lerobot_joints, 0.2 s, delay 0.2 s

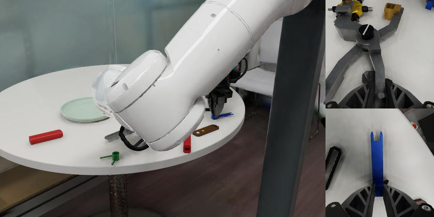R joints 6 -46 -46 -120 -77 -49 26, 268 -149 16, 0 1 -100, -86 52 1, 14. L joints 68 -40 -38 -98 -20 20 -42, 355 64 15, 12 -69 -71, -98 -18 0, 12. Camera -180 770 465, 53 -75 -39, -82 -58 0
{"right_j1.pos": 6.0, "right_j2.pos": -45.8, "right_j3.pos": -45.5, "right_j4.pos": -120.1, "right_j5.pos": -77.1, "right_j6.pos": -48.5, "right_j7.pos": 25.6, "right_grip.pos": 13, "left_j1.pos": 68.2, "left_j2.pos": -39.8, "left_j3.pos": -38.0, "left_j4.pos": -98.4, "left_j5.pos": -20.0, "left_j6.pos": 20.3, "left_j7.pos": -41.9, "left_grip.pos": 11}

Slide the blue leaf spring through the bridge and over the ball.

{"right_j1.pos": 7.0, "right_j2.pos": -45.3, "right_j3.pos": -45.5, "right_j4.pos": -120.6, "right_j5.pos": -76.9, "right_j6.pos": -49.2, "right_j7.pos": 25.3, "right_grip.pos": 0, "left_j1.pos": 68.2, "left_j2.pos": -39.8, "left_j3.pos": -38.0, "left_j4.pos": -98.4, "left_j5.pos": -20.0, "left_j6.pos": 20.3, "left_j7.pos": -41.9, "left_grip.pos": 0}
